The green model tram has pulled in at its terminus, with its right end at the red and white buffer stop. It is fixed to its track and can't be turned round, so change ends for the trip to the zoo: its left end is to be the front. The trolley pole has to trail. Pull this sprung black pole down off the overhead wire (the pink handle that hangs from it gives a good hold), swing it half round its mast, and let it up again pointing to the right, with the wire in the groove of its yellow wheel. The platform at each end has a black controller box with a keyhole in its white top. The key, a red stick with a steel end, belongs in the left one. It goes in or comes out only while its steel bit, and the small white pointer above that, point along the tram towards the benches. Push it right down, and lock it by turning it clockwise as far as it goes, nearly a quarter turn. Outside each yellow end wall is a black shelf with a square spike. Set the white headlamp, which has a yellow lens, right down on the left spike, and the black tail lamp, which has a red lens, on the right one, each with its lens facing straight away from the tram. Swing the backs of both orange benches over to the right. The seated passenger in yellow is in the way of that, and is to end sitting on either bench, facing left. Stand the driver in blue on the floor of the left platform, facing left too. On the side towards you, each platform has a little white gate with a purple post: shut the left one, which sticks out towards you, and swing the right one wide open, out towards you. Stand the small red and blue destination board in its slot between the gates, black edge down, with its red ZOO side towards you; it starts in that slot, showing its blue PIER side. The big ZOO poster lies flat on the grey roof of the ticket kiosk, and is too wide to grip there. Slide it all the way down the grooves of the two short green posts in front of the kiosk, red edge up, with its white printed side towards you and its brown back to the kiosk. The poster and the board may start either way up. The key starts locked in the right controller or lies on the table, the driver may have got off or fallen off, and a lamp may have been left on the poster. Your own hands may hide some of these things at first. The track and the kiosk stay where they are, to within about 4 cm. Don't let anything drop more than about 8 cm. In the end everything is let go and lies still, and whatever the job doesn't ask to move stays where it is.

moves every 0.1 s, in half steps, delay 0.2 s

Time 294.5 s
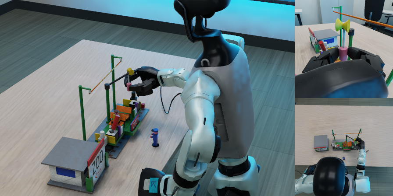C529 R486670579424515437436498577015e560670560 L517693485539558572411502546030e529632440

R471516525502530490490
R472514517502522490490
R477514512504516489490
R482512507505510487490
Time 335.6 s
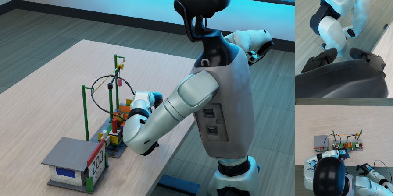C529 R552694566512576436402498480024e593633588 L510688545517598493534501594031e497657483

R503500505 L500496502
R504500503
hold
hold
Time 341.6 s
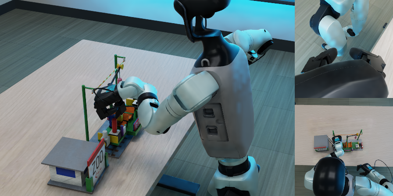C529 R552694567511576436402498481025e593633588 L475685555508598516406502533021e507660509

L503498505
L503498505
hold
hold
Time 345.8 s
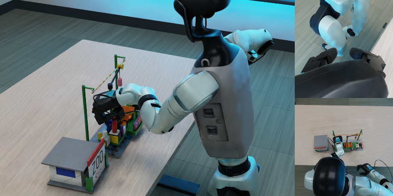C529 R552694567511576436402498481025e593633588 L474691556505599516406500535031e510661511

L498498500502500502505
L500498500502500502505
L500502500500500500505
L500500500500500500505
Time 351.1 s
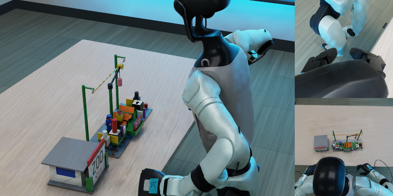C529 R552694567511576436402498481025e593633588 L517693485539557572411502546032e547639443

hold
hold
hold
hold
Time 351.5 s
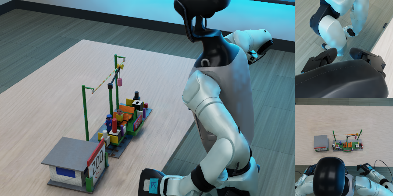C529 R552694567511576436402498481025e593633588 L517693485539557572411502546032e547639443

hold
hold
hold
hold
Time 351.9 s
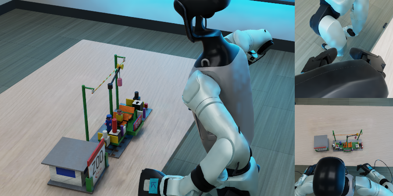C529 R552694567511576436402498481025e593633588 L517693485539557572411502546032e547639443

hold
hold
hold
hold
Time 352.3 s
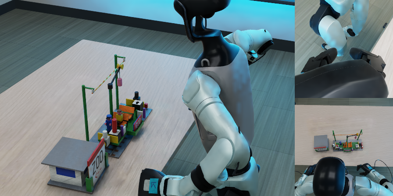C529 R552694567511576436402498481025e593633588 L517693485539557572411502546032e547639443

done
